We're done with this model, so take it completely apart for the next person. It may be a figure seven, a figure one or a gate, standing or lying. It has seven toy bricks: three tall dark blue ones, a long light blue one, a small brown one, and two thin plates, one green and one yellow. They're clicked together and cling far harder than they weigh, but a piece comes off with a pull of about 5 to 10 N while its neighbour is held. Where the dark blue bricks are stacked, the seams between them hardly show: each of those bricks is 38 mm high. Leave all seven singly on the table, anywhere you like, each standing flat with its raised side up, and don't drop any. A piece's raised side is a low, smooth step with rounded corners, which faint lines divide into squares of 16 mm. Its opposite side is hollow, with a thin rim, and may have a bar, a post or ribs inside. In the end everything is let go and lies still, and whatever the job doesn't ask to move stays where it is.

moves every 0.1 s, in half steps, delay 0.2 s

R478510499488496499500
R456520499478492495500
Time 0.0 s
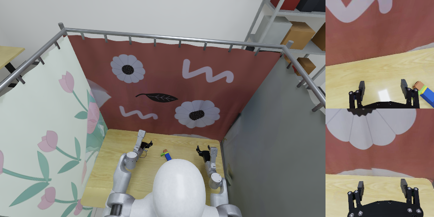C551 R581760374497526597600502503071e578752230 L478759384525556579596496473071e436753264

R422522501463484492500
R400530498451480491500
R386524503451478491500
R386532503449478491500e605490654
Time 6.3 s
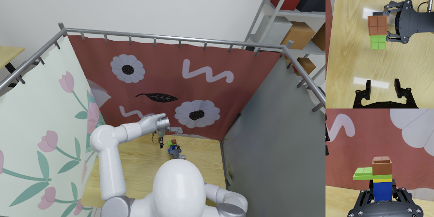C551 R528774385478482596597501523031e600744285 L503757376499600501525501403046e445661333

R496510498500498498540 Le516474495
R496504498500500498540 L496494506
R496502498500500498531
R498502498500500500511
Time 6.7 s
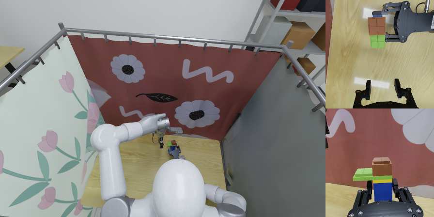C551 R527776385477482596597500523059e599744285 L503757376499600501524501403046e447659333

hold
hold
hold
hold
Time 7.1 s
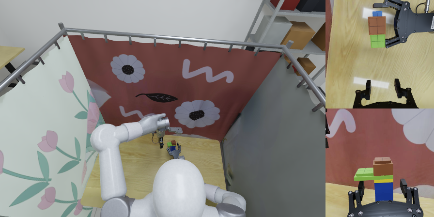C551 R527776385477482596597500523069e599744285 L503757376499600501525501403046e447658333

R490500493494500498500 L522502507
R481500485488500497500 L545504513
R483490485484500497500 L573508516
R491482488484500497500 L587508521500502498500
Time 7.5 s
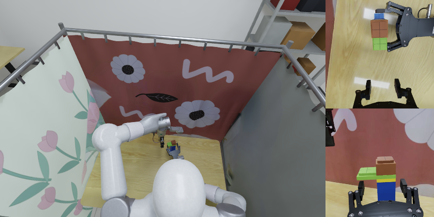C551 R524776383477486596597500523069e600744285 L507757378499600501525501403046e452659333

R498474496486500499500 L583512521
R504470502488500499500 L571514520e580524503
R504478504 L553514513
R504488504 L537512510
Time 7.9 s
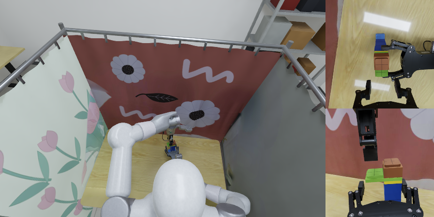C551 R523774381477498597597501523069e604742284 L522759382500600501524501403046e464663335

R504496504 L516508505
R504496504 L504506500
R502496502
hold
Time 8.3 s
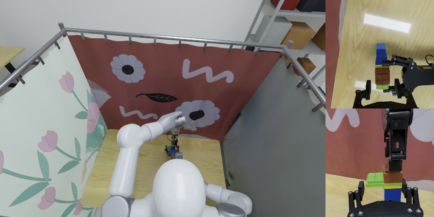C551 R523772382477499597597501523069e605741284 L528760384500600501524501403046e473666335

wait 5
R500500506502502500500 L500516500
R501500510502504500500 L502534500498502500500
R498498506 L502536500
R496498502 L502528500500504500500
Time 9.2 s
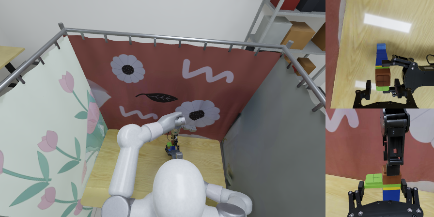C551 R524772382478499597597500522069e605741285 L528763384500600501524501403046e473667336

R498500500500500500482 L502514500500502500473
R498500500500500500482 L502504498500500500473e496510502
R498500500500500500488 L502500500500500500483e494508502
R498500500500500500490 L502500500500500498489
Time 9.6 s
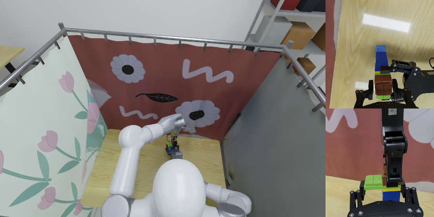C551 R524771383478498598598500522063e604741285 L528767384500600501522501403034e474670336

R498500500500500500490 L502500500500500500489
R498500500500500500490 L502500500500500500489
L502496500
L502494500
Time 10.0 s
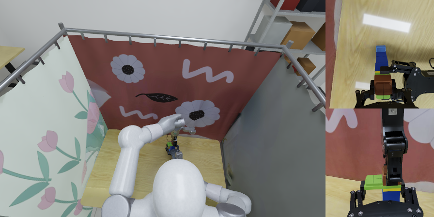C551 R523771383479498598598500521062e604741285 L528767384500600501522501403031e473671337

L500488500
L502484500
L502480500
L502482498
L502486500
L500488500
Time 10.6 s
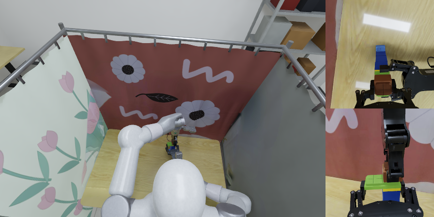C551 R523771383478498598598500522062e604741285 L528765384500600501522501402031e473669336

L500492500
L500496500
hold
hold
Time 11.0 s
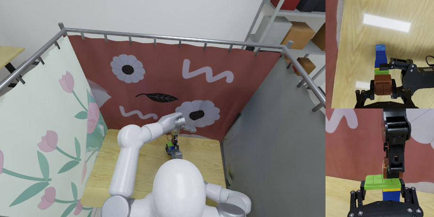C551 R523771383478498598598500522062e604741285 L528763384500600501522501402031e472668336

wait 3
L476498501
L454496503
L422494507
L400496506
L382520507
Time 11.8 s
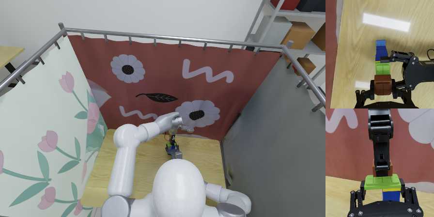C551 R523771383478498598598500522062e604741285 L522763383501600500522500402031e466667336

L380542505
L392574500500500500490
L408596499e432560500
L418608495e442576501
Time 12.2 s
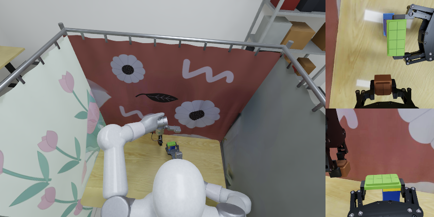C551 R523771383478498598598500522062e604741285 L497770386501600502522502402031e449668335

L426608494
L438596498
L444586499
L464572498e484558497
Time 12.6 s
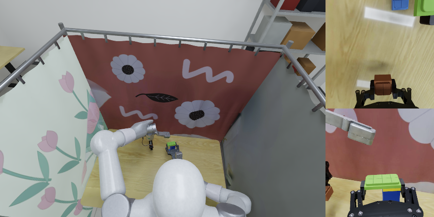C551 R523771383478498598598500522062e604741285 L484788385501600502521501402031e440678335

L478564497e490556497
L496546494
L498530498
R500500500500500500514 L502514502502500500516
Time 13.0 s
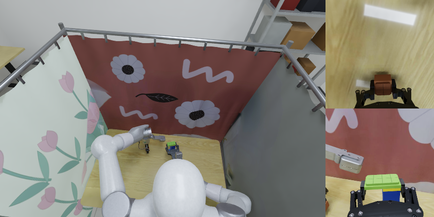C551 R523771383478498598598500522062e604741285 L476803385501600501522501402031e437688335

R500500500500500500509 L502506500502500500516
R500500500500500500507 L502502500500502500512
hold
hold
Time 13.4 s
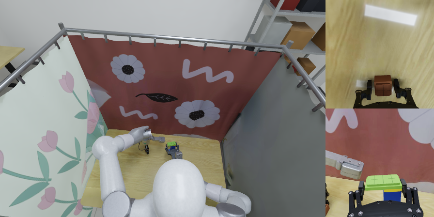C551 R523771383478498598598500522069e604741285 L477805385501600502522502402044e438690335

hold
hold
R500508500 L500474500
R500518500 L500446500
R508516498 L514408503
